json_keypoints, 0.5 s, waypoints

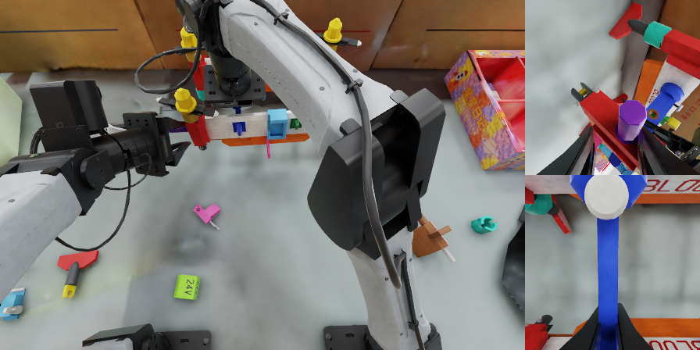R 436 45 144, 27 1 -96, 4 -100 0, 10. L 365 151 145, 65 -46 -61, 70 4 72, 36. Camera 80 6 553, 43 -1 -90, -3 -100 0
{"right": {"points": [403.6, 43.9, 259.1, 435.1, 59.8, 143.5, 436.2, 30.2, 143.5]}, "left": {"points": [287.0, 205.8, 218.1, 384.4, 152.2, 165.1, 345.8, 150.0, 125.3]}}

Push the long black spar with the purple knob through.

{"right": {"points": [402.5, 43.3, 259.8, 433.3, 52.9, 143.8, 434.1, 32.9, 144.1]}, "left": {"points": [288.0, 206.6, 219.1, 387.6, 156.0, 167.1, 349.1, 153.1, 126.3]}}
